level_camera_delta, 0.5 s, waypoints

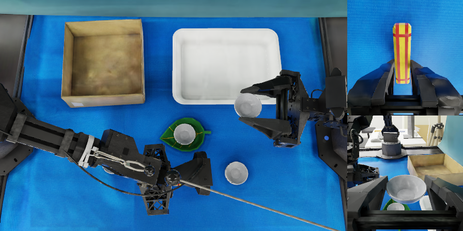R 150 587 195, -99 0 11, 11 0 99, 53. L -33 766 56, 6 100 -2, 7 -3 -100, 21. Camera 798, 0 96 28, 100 0 0

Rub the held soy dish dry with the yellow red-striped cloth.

R500501501500500500459 L503511493501501505479
